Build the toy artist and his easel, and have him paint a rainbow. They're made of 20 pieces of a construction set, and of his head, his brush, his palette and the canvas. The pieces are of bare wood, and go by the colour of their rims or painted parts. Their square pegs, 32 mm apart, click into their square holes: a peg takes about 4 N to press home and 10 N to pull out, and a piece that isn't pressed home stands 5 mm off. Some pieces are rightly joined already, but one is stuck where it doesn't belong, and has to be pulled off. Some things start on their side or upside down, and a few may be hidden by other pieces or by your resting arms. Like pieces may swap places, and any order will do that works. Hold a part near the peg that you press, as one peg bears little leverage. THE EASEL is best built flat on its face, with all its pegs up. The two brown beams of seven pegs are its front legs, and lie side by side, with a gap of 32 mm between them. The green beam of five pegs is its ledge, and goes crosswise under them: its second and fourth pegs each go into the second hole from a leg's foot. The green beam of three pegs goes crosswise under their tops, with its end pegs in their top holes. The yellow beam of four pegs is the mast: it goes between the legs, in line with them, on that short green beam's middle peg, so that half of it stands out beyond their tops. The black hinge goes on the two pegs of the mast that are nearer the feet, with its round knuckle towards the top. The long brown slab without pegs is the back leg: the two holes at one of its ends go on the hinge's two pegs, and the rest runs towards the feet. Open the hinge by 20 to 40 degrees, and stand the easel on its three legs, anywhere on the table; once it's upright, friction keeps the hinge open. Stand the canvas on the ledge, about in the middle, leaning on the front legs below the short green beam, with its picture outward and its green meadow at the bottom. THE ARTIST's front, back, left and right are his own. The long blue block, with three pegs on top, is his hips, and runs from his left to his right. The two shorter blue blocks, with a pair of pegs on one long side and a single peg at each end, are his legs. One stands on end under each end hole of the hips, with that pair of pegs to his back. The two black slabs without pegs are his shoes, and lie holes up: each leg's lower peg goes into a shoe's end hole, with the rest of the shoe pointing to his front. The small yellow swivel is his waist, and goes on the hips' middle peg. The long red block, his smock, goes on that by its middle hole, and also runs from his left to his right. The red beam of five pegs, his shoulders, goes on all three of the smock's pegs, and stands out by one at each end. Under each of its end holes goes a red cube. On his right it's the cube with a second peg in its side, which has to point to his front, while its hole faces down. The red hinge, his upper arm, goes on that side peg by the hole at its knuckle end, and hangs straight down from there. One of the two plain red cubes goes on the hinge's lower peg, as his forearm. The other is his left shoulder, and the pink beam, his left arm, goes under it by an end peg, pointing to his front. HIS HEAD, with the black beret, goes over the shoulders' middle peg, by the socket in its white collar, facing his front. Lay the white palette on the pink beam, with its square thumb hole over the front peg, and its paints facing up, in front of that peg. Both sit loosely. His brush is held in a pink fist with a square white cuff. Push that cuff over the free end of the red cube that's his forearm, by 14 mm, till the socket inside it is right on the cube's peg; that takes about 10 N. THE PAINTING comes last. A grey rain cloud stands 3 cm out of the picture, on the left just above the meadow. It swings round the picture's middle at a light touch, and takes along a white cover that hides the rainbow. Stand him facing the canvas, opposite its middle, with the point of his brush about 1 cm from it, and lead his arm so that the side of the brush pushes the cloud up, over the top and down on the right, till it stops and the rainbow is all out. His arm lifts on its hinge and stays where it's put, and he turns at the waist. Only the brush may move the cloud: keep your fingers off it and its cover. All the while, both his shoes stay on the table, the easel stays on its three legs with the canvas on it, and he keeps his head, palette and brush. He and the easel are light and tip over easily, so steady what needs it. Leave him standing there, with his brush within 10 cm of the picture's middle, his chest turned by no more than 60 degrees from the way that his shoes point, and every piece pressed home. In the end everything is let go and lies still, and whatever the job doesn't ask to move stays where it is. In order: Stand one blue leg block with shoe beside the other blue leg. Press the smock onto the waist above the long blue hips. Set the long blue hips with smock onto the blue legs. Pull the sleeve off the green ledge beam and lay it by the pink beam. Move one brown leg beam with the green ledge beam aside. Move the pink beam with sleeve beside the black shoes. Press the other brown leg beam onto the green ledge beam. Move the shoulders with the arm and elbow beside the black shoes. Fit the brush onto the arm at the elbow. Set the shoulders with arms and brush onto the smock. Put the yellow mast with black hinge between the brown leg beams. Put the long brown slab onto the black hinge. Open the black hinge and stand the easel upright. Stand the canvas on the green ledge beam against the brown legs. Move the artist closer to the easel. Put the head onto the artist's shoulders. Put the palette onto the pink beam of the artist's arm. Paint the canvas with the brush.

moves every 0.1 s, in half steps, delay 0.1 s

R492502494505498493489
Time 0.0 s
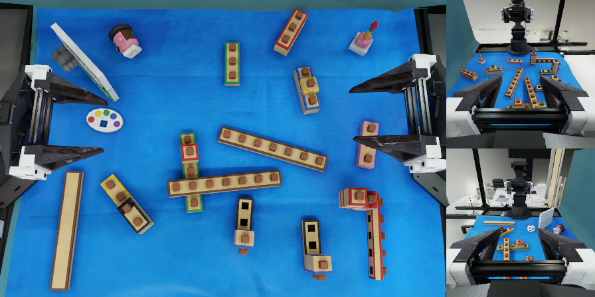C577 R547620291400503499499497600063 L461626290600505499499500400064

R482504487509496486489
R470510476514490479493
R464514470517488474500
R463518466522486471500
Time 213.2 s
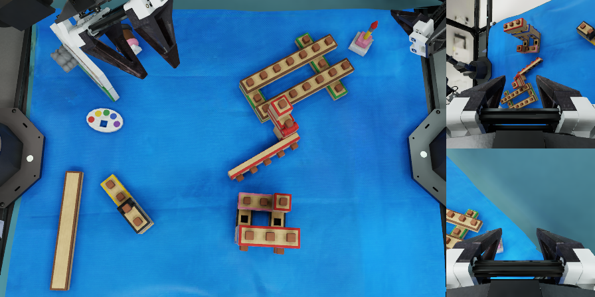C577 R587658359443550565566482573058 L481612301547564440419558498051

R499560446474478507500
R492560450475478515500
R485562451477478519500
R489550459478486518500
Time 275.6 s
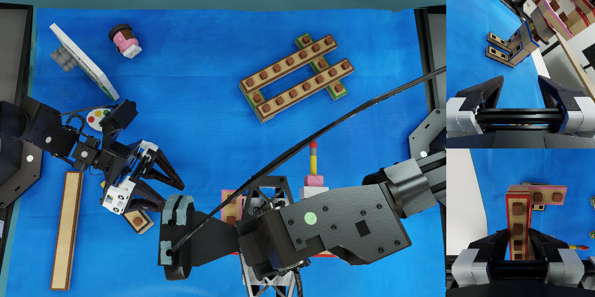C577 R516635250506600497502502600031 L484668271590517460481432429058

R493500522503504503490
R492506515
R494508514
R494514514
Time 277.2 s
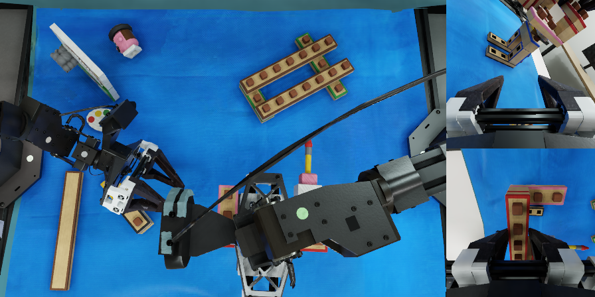C577 R514641252505600498504502600031 L484668271590517460481432429058

R499488514
R499488514
R498488513
R499488514
R499488514
R500488511
R500488511
R500488511
R500490511
R499488514
R500488511
R500488508
R501488510
R501488510
R500488508
R500488508
R500488508
R500488508
R500488511
R500490511
R500488508
R505488506500504503490
R510488502500506503490
R510484502501508504490
R510486505501508504490
R508490503
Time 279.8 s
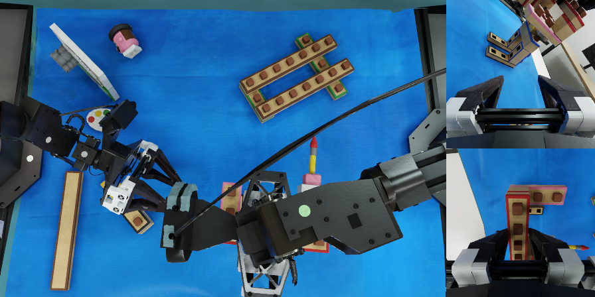C577 R515641252505600498509501600031 L484668271590517460481432429058

R506494500
R504498499
R506500497
R504506499500498500490
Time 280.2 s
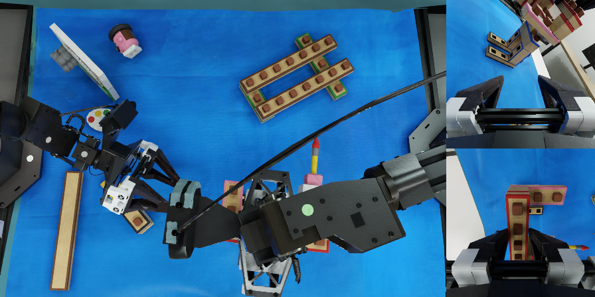C577 R515642253504600498510501599031 L484668271590517460481432429058

R503510497
R501514499501498499490
R503510497
R501510499
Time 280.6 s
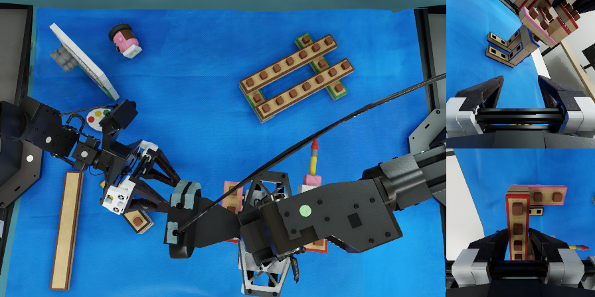C577 R515644253504600498510501599031 L484668271590517460481432429058

R500512497
R500514500
R501516499
R500506500
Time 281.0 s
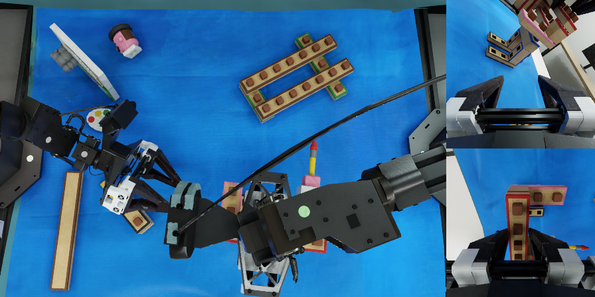C577 R515645253504600498510501599031 L484668271590517460481432429058

R499498501500500500490
hold
R499496501
hold
R499496501
R499496501
hold
R497496503
hold
R497496500
hold
R496496501
R497496503
R497496503
R499496501
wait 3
R500508500500500497490
R499514501
R497520500502500496490
R499518501
R501518501
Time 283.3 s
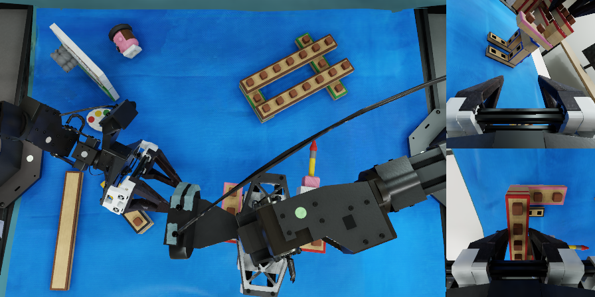C577 R515646252505600499510501599031 L484668271590517460481432429058

R501516501502500496490
R501518501
R501520504
R501510501
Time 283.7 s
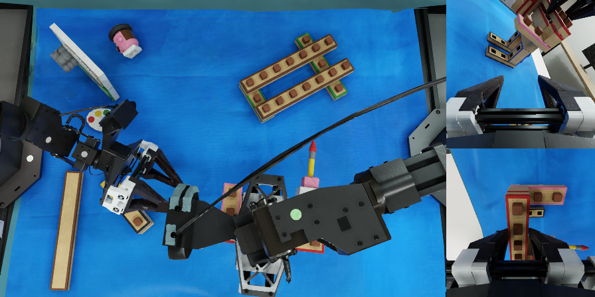C577 R515648252506600499510500600031 L484668271590517460481432429058

R501504501500500500490
hold
R500504503
hold
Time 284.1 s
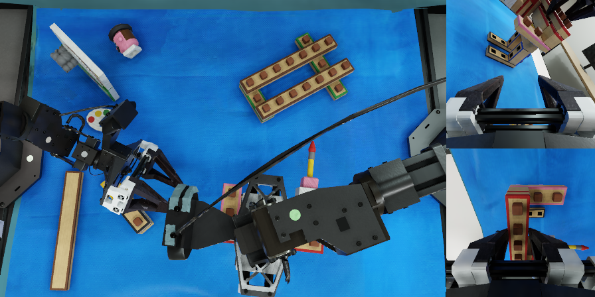C577 R515648252506600499510501600031 L484668271590517460481432429058

R501504501
R500504503
R500504503
R501504501
R501504501
R500504503
R501504501
R501504501
R501504501
R501504501
R501504501
R506520503502500496490
R507536505502502490490
R511556512505502485490
R515578513509502481490
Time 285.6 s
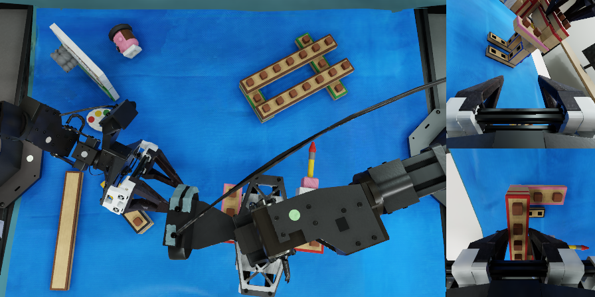C577 R515648252506600499510501599031 L484668271590517460481432429058

R516584515509500481490
R521588514509500478490
R522588512509500478490
R500500500500500500490
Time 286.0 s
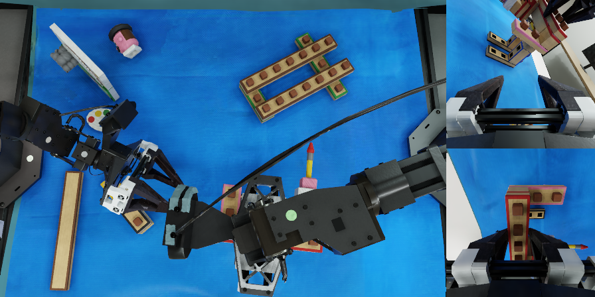C577 R515650253507600499510500600031 L484668271590517460481432429058

R500500500500500500490
R501498501
hold
hold
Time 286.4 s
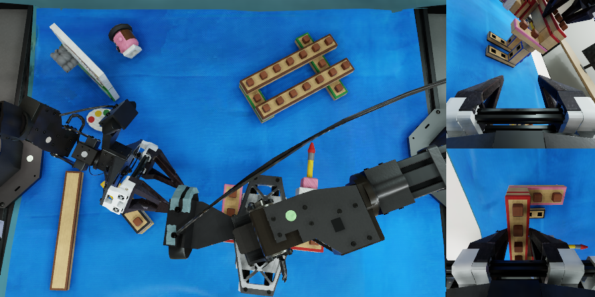C577 R516650253508600500510500600031 L484668271590517460481432429058

R500498500
R503496497
R500500500
R496500501
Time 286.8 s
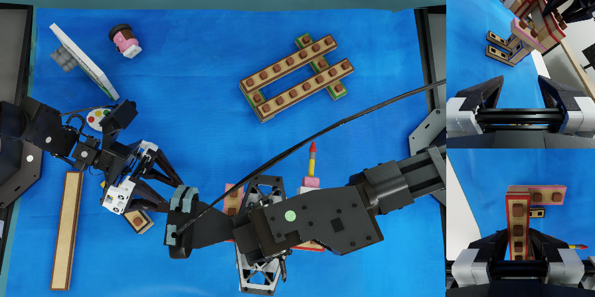C577 R516650253508600500510499600031 L484668271590517460481432429058

R496500501500500500518
R496500501500500500518
R497500500500500500515
R497504500
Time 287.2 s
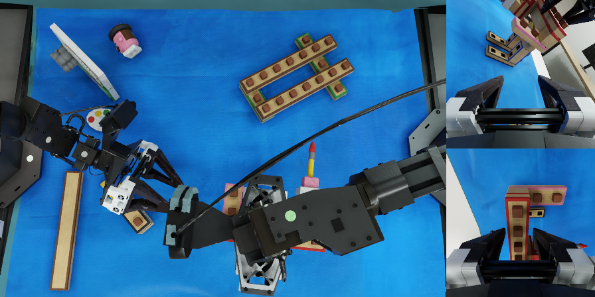C577 R516650253508600500510499600046 L484668271590517460481432429058

R497502500
hold
hold
hold
R497504500
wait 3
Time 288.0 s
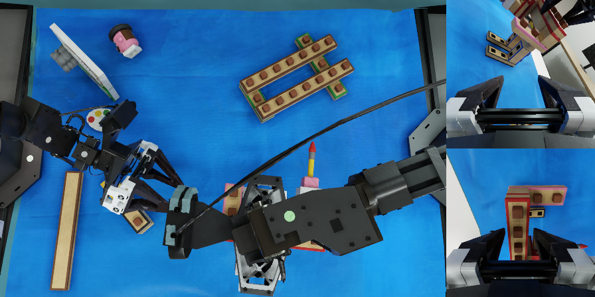C577 R516650253508600500510499600047 L484668271590517460481432429058

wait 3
R501496504 L492492497506508497494
R501492504 L485484495510512496494
R498478504500502503500 L473474492517520492500
R497464503 L462474489522526491500
R498450504 L455478487526530490500
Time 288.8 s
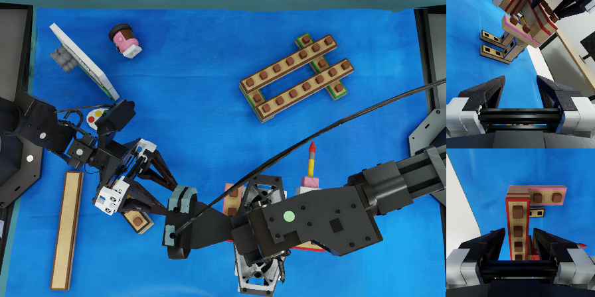C577 R515649253508600500510499600047 L481666269586518453473437427053

R498440507 L451484488529530490500
R521444514 L449492492532528490500
R542450521500502500500 L449494492530528491500
R563448527 L451500497529526493500
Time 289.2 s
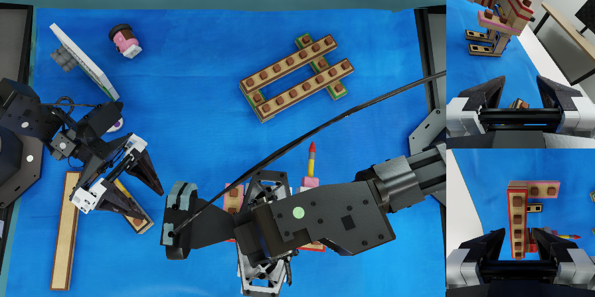C577 R517641253508600500510499600047 L473662266578522441456452424053

R574452530 L453504500529524493500
R563466524 L465506503523516495500
R564472522 L466508504521516497500
R571472524500500500500 L463512504524516497500
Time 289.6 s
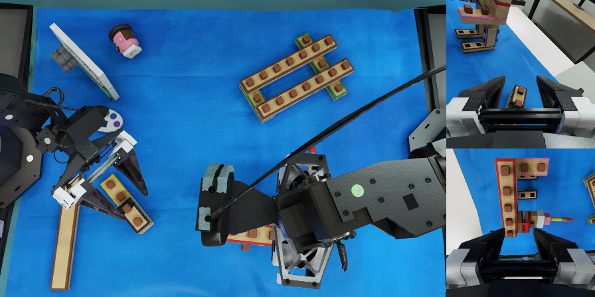C577 R527634257508600500510499600047 L466662265570528434443466425053

R564476522 L469510507521514497500
R564480522 L463516510524516497500
R566486524 L458520514530516497500
R547492519 L470516512521512499500
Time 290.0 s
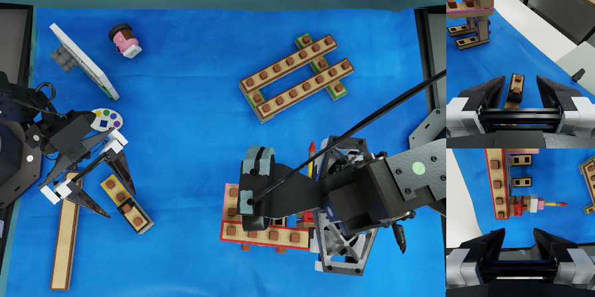C577 R537629261507600499510500600047 L460664266564536432435478428053

R535498514 L468518513524512500500
R526504511500500500500 L465522516524512500500
R521504508 L471520516521510499500
R514504503 L488524514517506498500
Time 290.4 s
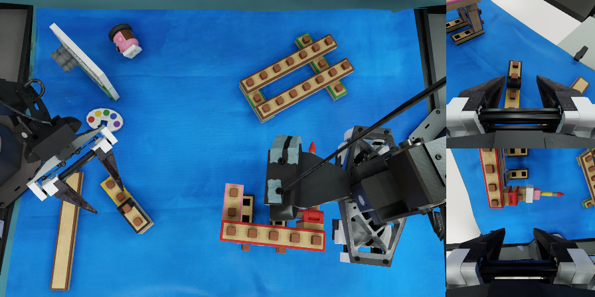C577 R543628263506600499510500600047 L454667267558545432428490431053

R508506503 L501526510516504496500
R506506503 L505528509511502498500
R506506503 L505524506507502499500
R506506503 L504516502
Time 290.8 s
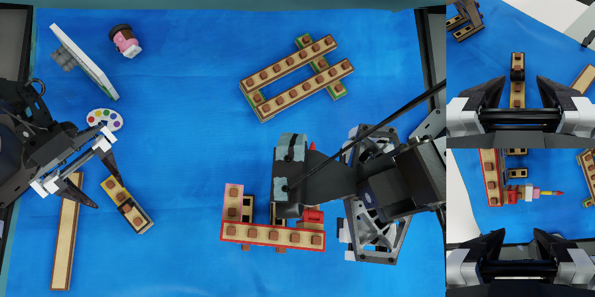C577 R544627263506600499510500600047 L453670269558549435426499433053

R506508503 L507512499501500501500
R506506503 L510512499501500499500
R504506502 L511514498
R504506502 L513512499
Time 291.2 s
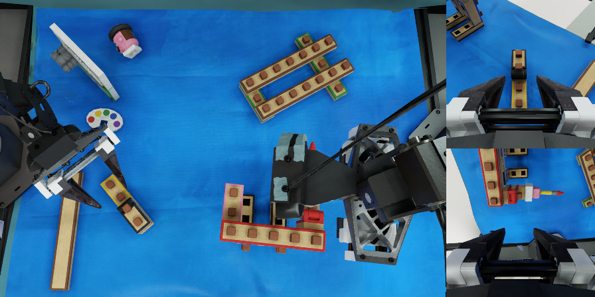C577 R544627263506600499510500600047 L454673269557550435425501434053

R506506503 L510508499
R506506503 L508502500
R504508502 L508500500
R506506503 L507500502
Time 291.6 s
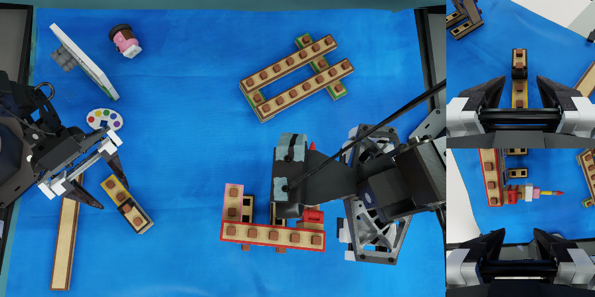C577 R544627263506600499510500600047 L455674269557550435425500434053

R504506502 L507500502
R504506502 L506500500
R506506503 L506500500
R504506502 L506498500
R504506502 L506500500
R506506503 L506500500
R504506502 L506500500
R506506503 L506500500
R504506502 L506498500
R504506502 L513510491
R506506503 L520518484
R504508502 L525522477500498500500
R504506502 L525520480
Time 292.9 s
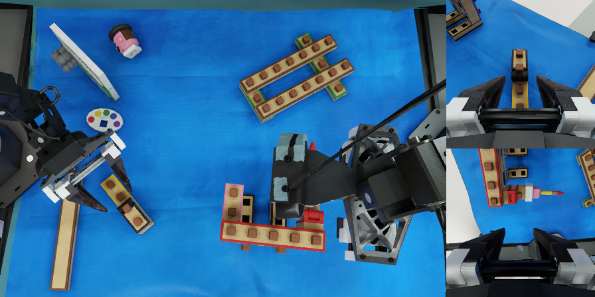C577 R544627263506600499510500600047 L456676267557550435425501434053

R504506502 L520514487
R504506502 L517510489
R506506503 L517508492
R504506502 L516510488
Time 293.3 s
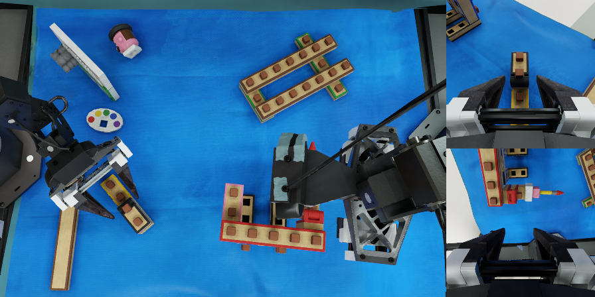C577 R544628263506600499510500600047 L459679265558550436426501433053

R504506502 L513508491
R504504502 L512508492
R504502502 L513508491
R503504500 L514506492
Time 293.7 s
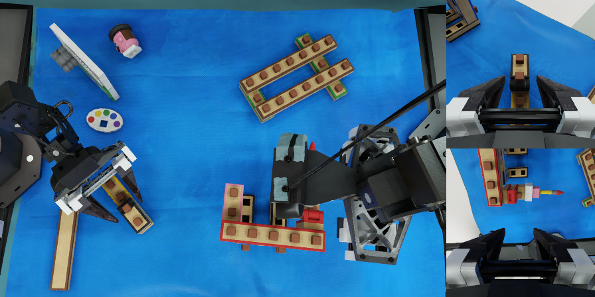C577 R544628263506600499510500600047 L460680263558550436426501433053

L510502493
L507498499
L506498500501502499460
R503504503 L504498499501502499460
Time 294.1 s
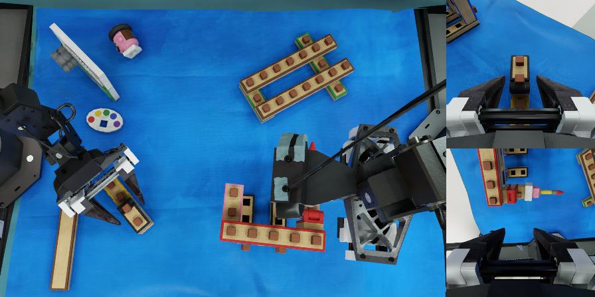C577 R544628263506600499510500600047 L461681262558551436426501433046

L503500500500500500462
L506498500500500500470
L506498500500500500470
L504498502500500500470
